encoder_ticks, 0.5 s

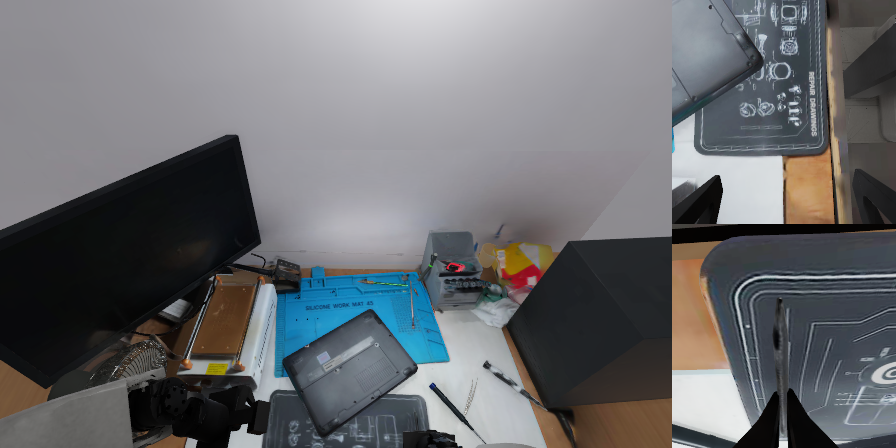R joints -30 -49 91 109 81 2 62, 327 -136 23, 34 -3 -94, 5 100 -1, 5. L joints 33 76 -79 -120 18 21 34, 310 207 167, 0 -50 -87, -100 1 0, 81. Torso joints -177. Base. Camera 157 61 875, 71 -1 -71, 0 -100 2
1707,1492,3080,3284,2966,2071,2749,5,2426,2908,1147,677,2254,2290,2432,81,-177,0,0,2048

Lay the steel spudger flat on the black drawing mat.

1707,1493,3079,3283,2967,2071,2745,22,2426,2908,1147,677,2254,2290,2432,82,-177,0,0,2048
